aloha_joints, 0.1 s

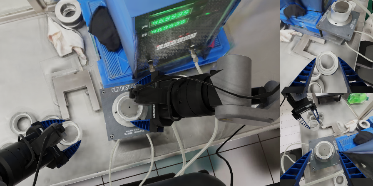R joints -35 -63 32 -137 107 -62 84, 294 -37 166, 19 65 -74, 96 -28 0, 84. L joints 6 80 -17 -134 -102 -38 -59, 274 167 85, 28 -60 -75, -91 -42 -1, 70. Camera 179 -15 970, 17 -4 -98, -25 -97 0
[0.107, 1.389, -0.297, -2.339, -1.778, -0.662, -1.027, 0.68, -0.608, -1.106, 0.557, -2.396, 1.863, -1.080, 1.465, 0.82]

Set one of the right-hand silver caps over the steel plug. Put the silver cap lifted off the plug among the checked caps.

[0.416, 1.463, -0.184, -2.391, -1.743, -0.506, -0.888, 0.54, -0.501, -1.261, 0.424, -2.402, 1.700, -1.018, 1.337, 0.83]
